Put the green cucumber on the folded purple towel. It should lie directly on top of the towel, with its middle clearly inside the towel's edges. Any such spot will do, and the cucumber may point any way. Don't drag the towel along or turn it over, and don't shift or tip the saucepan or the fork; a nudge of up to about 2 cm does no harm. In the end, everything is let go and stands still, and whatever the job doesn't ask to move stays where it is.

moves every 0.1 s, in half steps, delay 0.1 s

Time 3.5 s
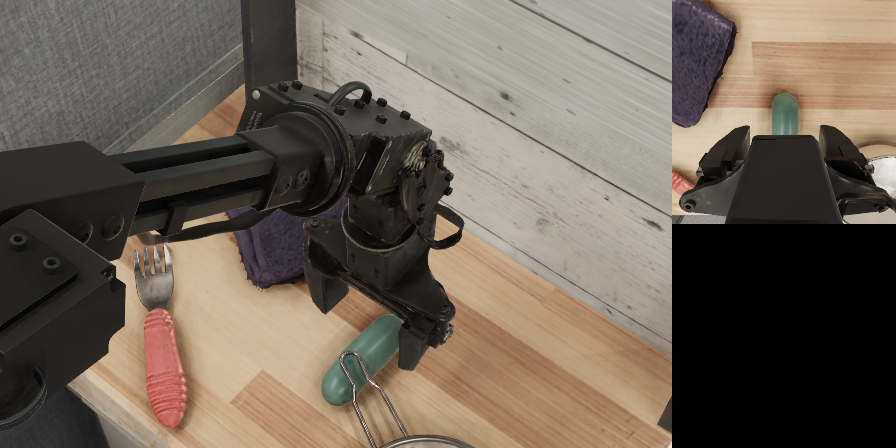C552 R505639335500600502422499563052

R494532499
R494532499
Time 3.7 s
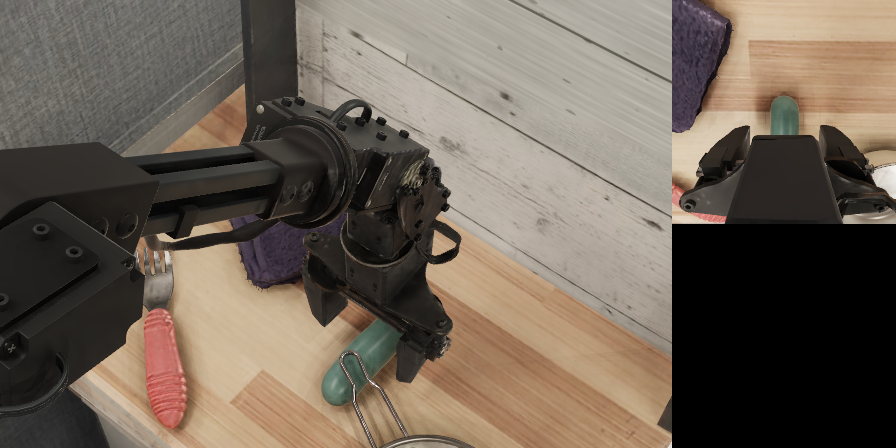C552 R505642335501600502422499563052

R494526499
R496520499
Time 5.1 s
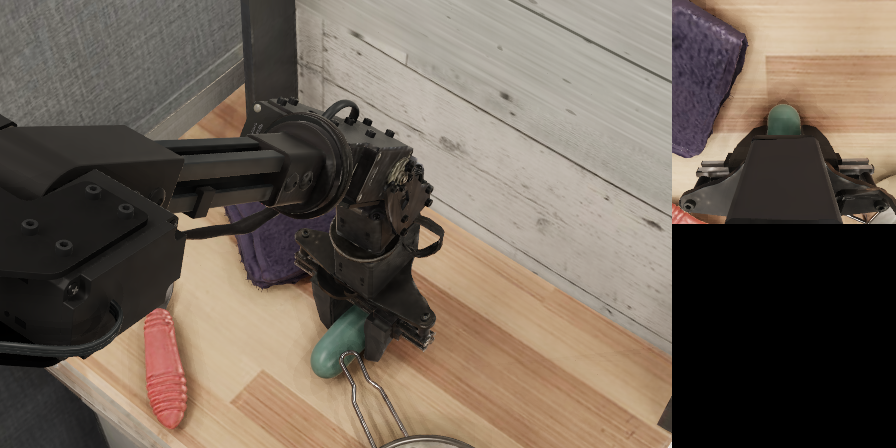C552 R503646340500600500423499564024

R492466522
R496452513
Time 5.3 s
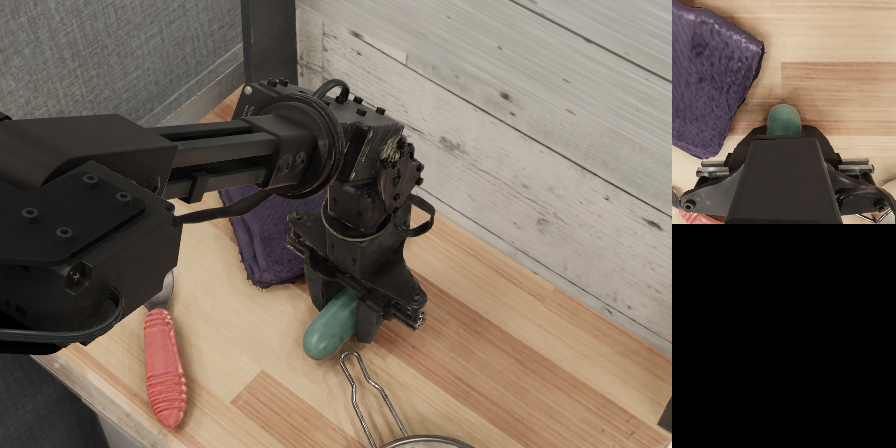C552 R502644342499600499423499564024

R500448508
R501446508
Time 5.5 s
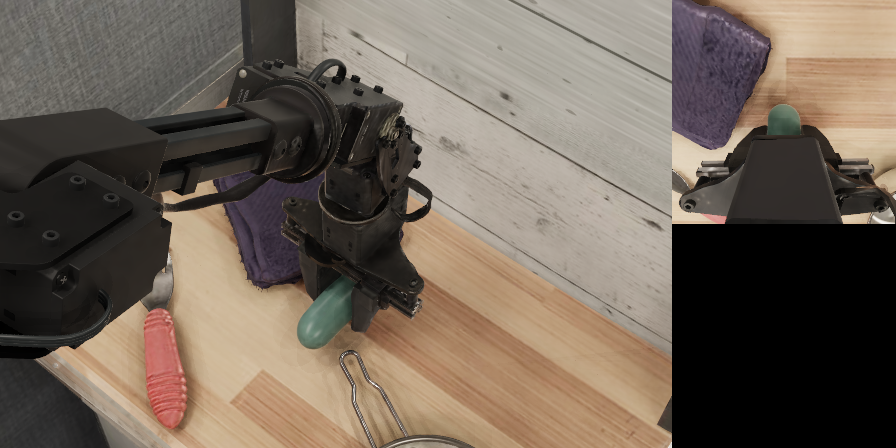C552 R502640342498600499423499563024

R499464506
R499482506
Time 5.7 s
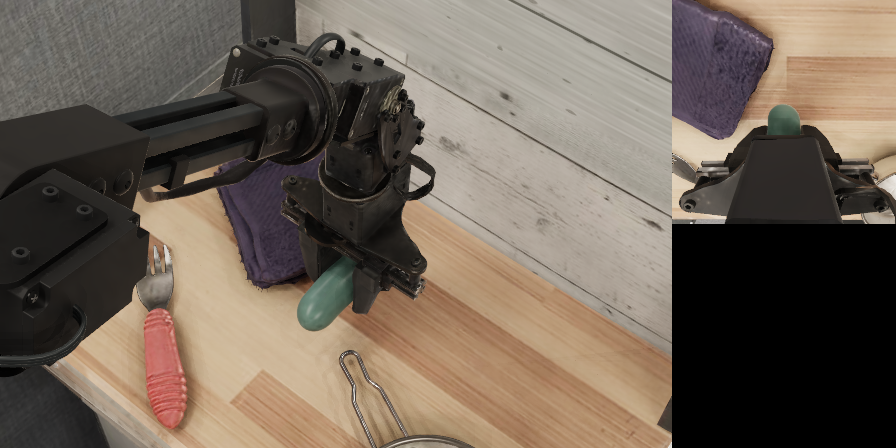C552 R502636342499600500423499563024

R499492506
R499492506
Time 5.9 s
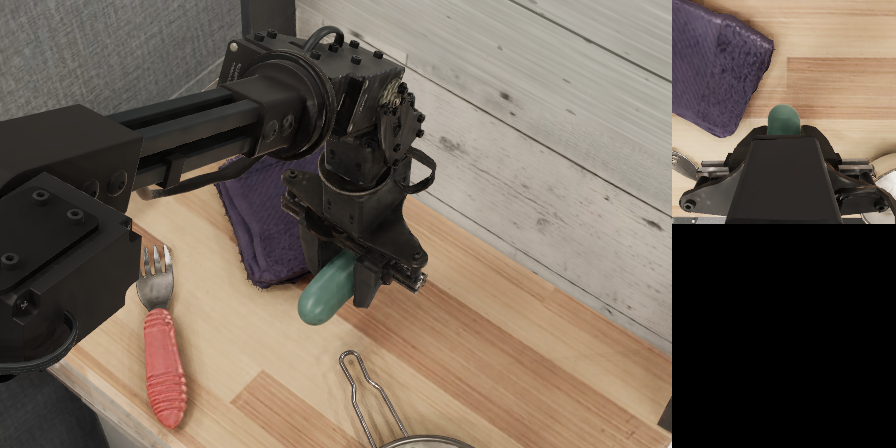C552 R502636342499600500423499564024

R499492504
R499494504
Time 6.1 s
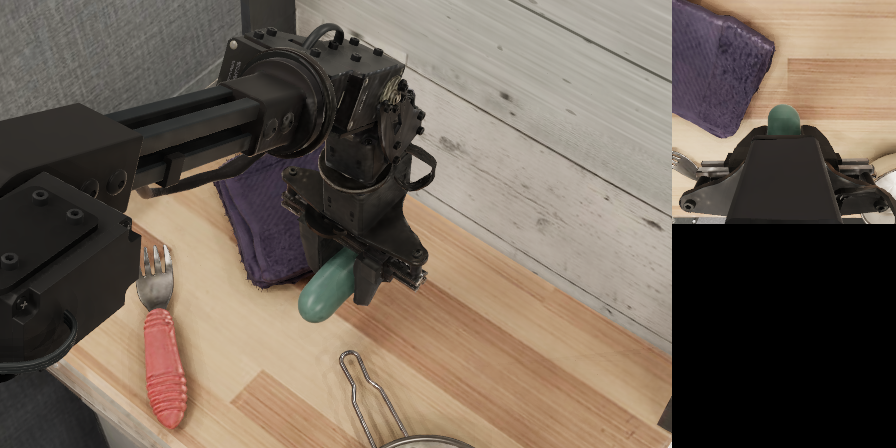C552 R502636343499600500423499563024

hold
hold
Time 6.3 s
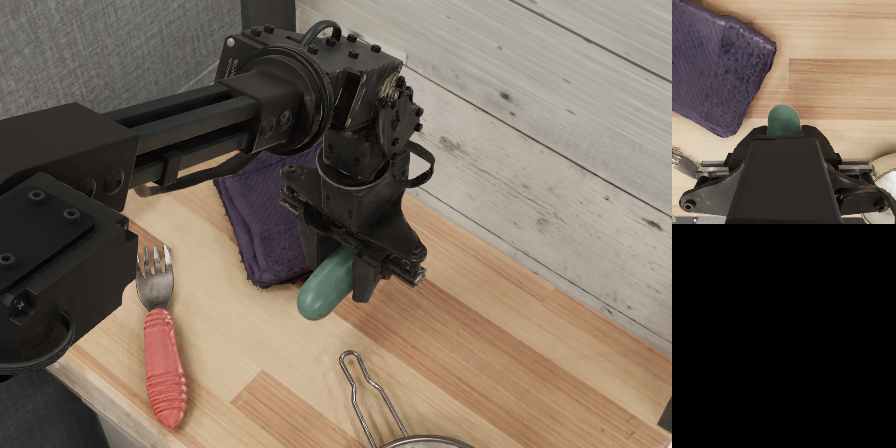C552 R502635343499600500422499563024

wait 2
R495498519
R489498539
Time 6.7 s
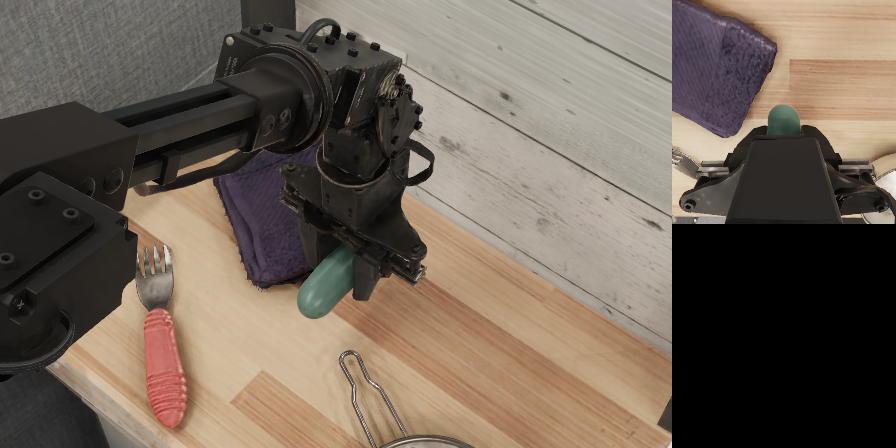C552 R502634344500600501423499564024

R480498557
R474504566
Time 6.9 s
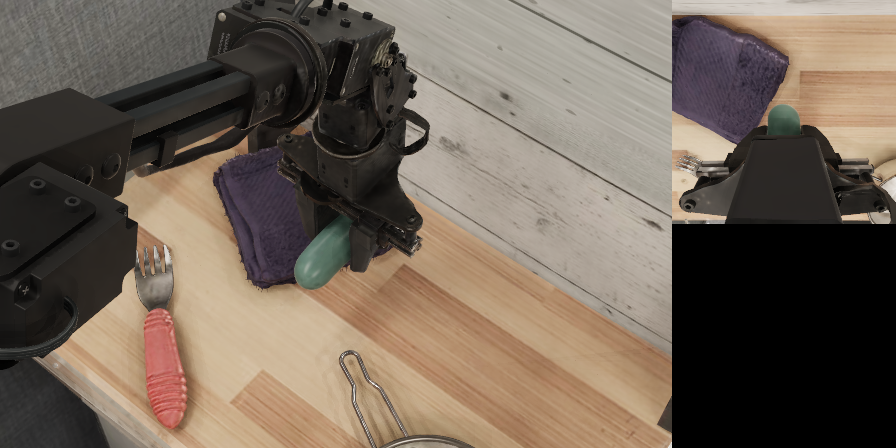C552 R500633351500600502423499564024

R482506542
R483512538
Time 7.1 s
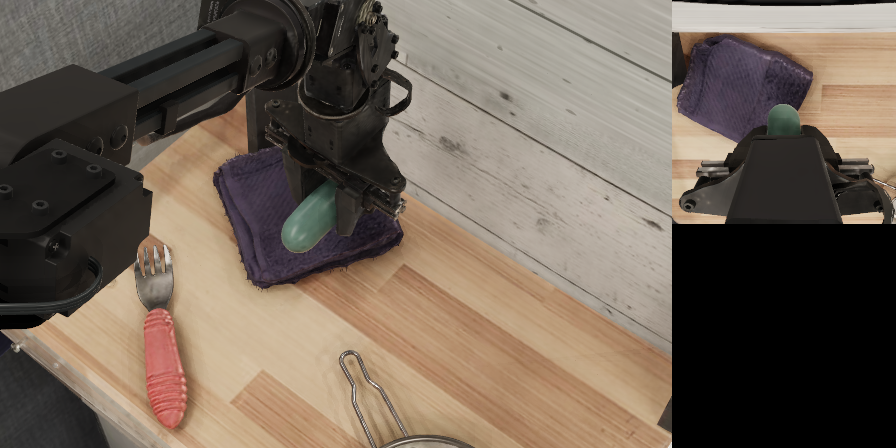C552 R498633355500600502422499563024

R485514539
R485516539
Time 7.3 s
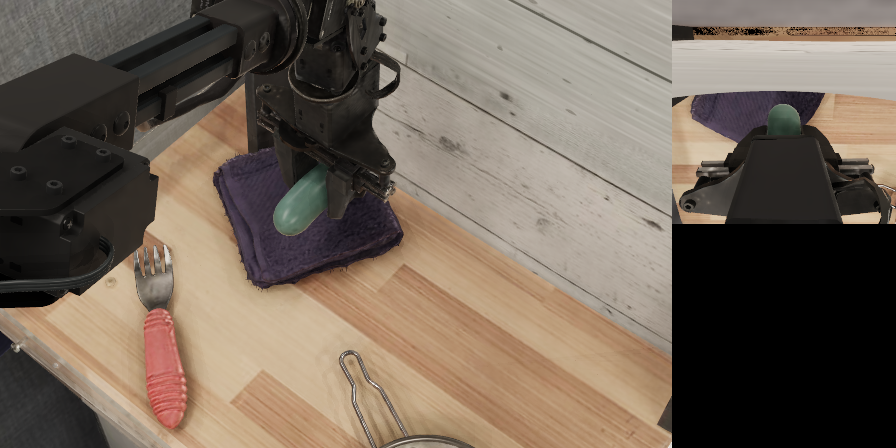C552 R497633359500600502423499564024

R490514522
R494520511
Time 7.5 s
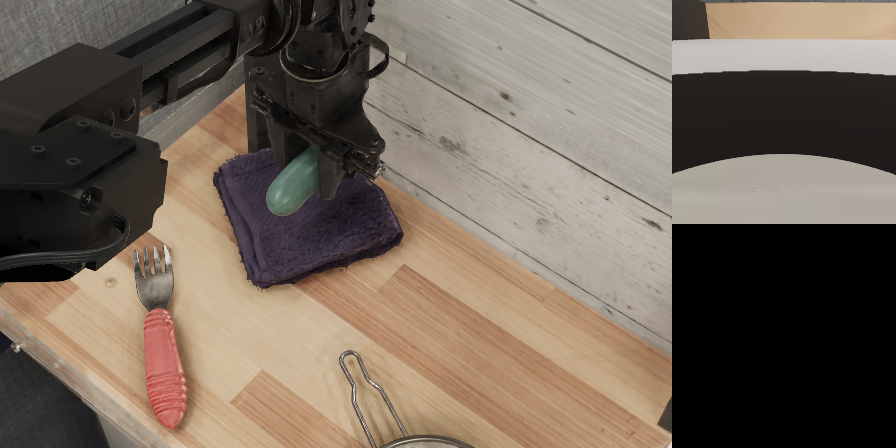C552 R496634362500600502422499563024

R498524509
R496528509
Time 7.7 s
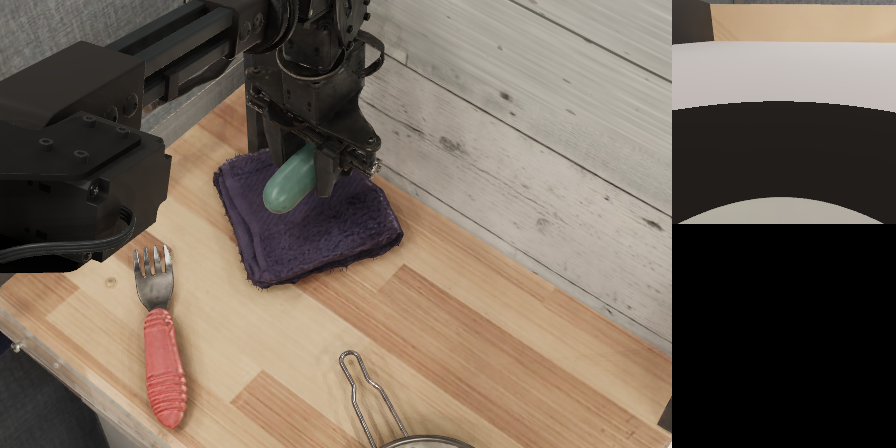C552 R496637363499600500422499563024

R496524509
R498518511
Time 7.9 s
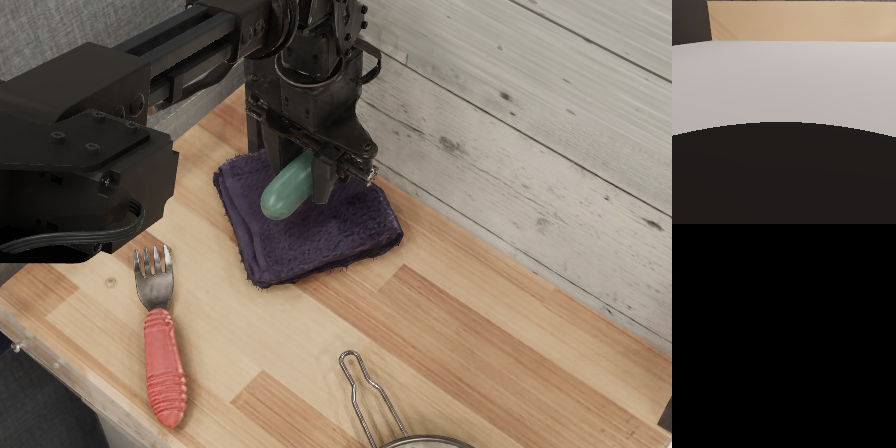C552 R495638363499600500422499563024

R499516506
R499518504
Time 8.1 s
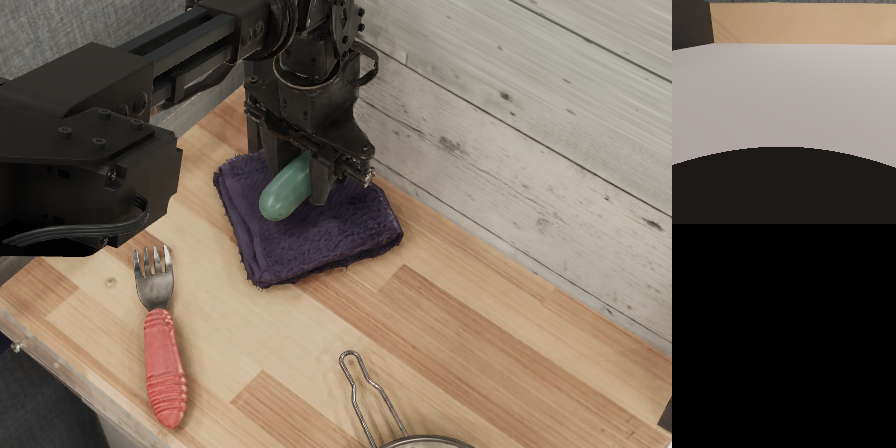C552 R495639364499600500422499563024

R500518502
R500518502
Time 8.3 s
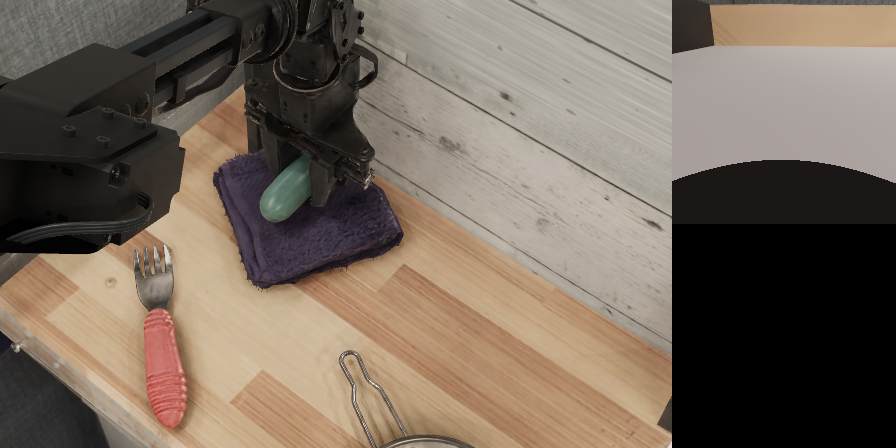C552 R495640364499600500422499563024

R498514500
R500510500
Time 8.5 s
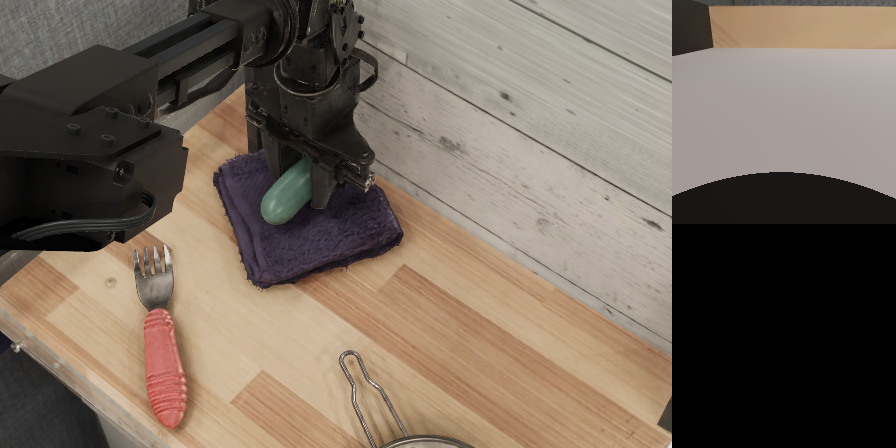C552 R495641364499600500422499563024

R500508498
R500506500
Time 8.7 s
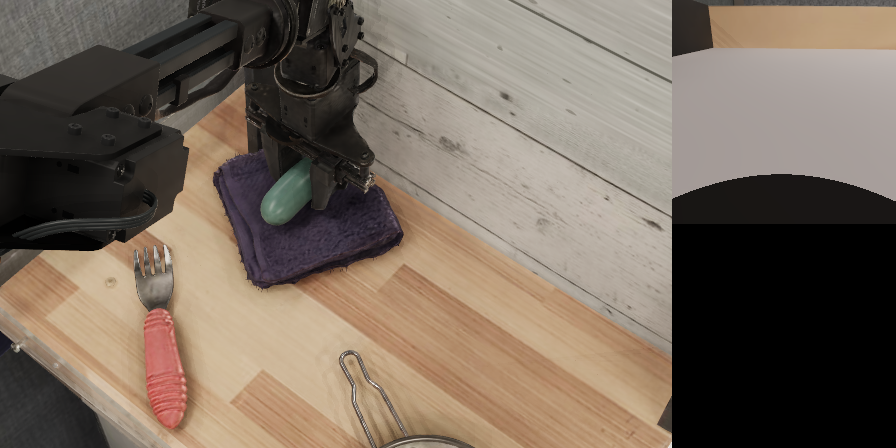C552 R495641364499600500422499563024

R500508500
R498508498
R500506500
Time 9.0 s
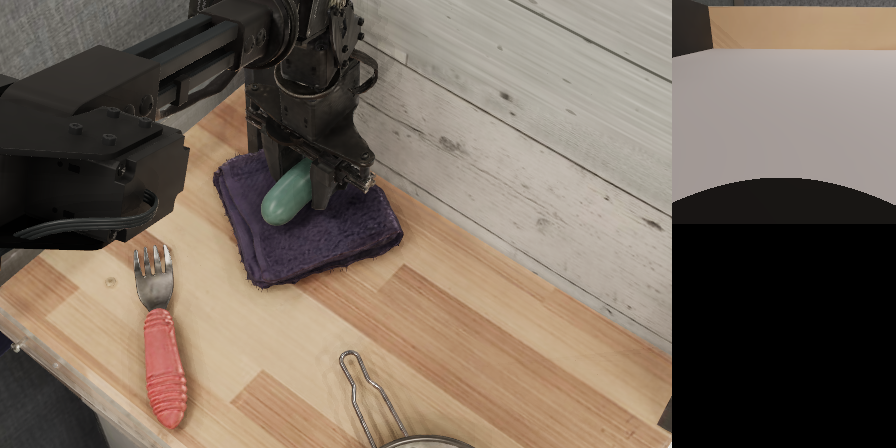C552 R495641365499600501422499563024

hold
hold
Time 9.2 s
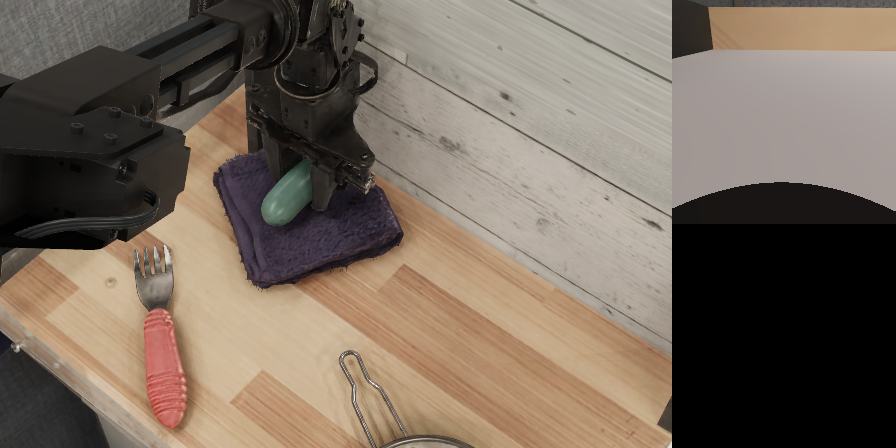C552 R495642364499600500422499563024

hold
hold
R500500500500500500514
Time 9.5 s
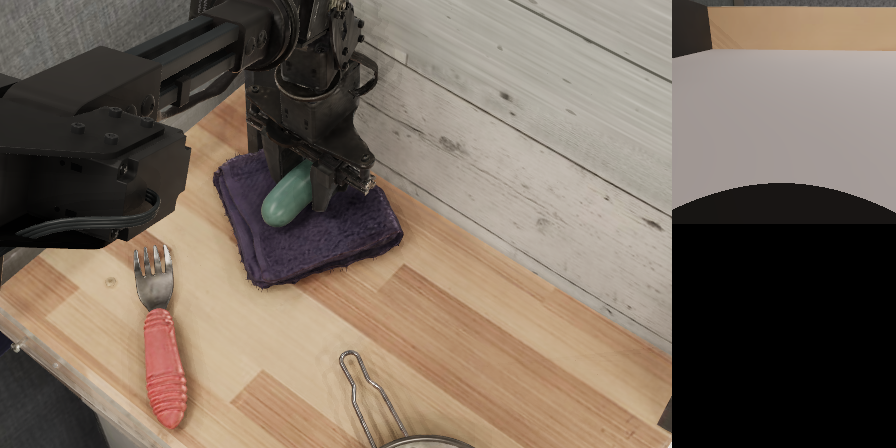C552 R495642364499600500422499563024

R500498500500500500511
R500492500500500500508
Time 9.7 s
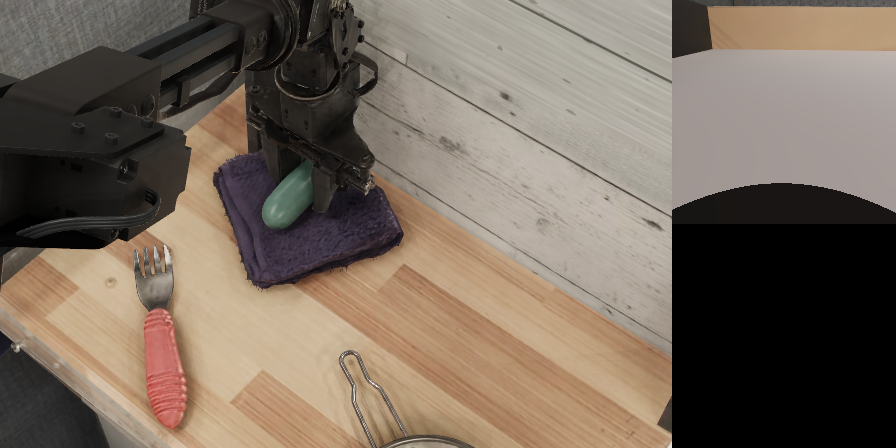C552 R495642364499600500422499563033

R500486502
R500474500
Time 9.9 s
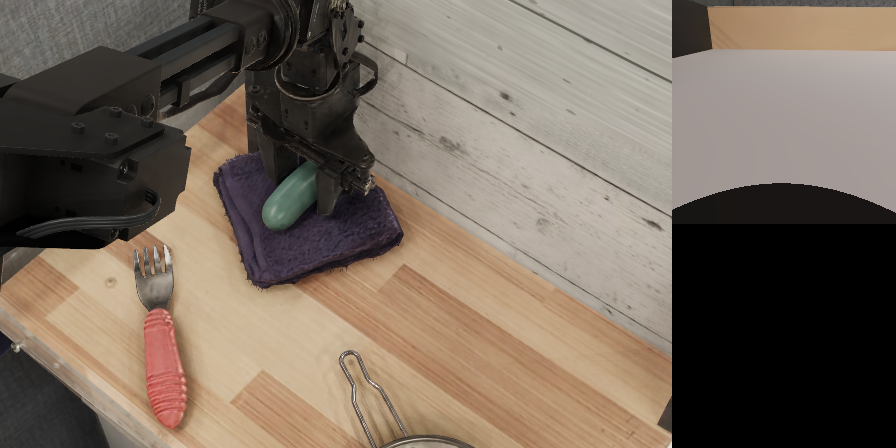C552 R495642364499600500422499563033

R500462500
R500448502500500500519
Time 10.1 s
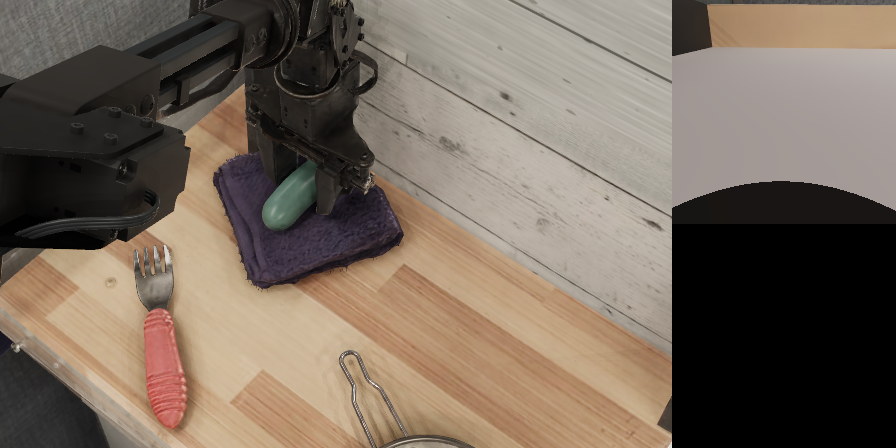C552 R495639364499600499422500563033

R502438502502500500519
R502440502502500500511
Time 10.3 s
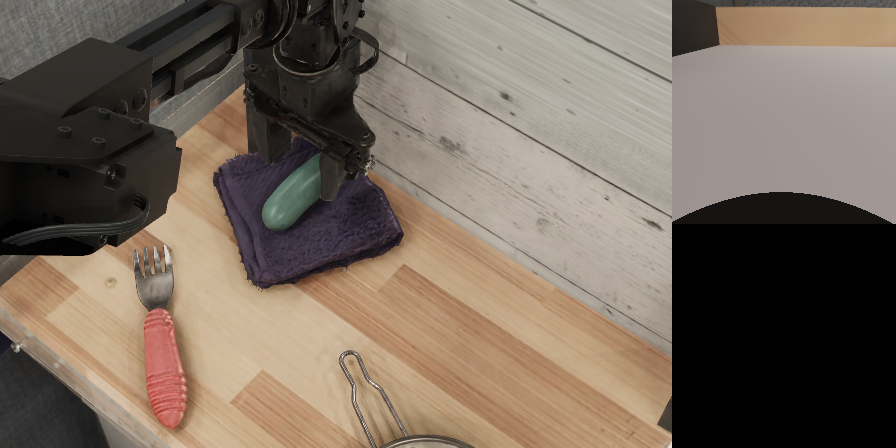C552 R495634364499600499422499563049

R502442502
R502464500
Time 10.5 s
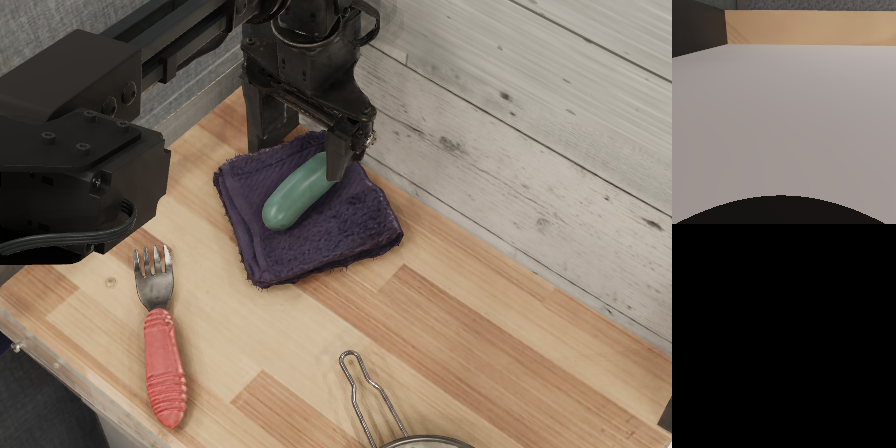C552 R495628365499600500422499563050

R500482500
R500492500
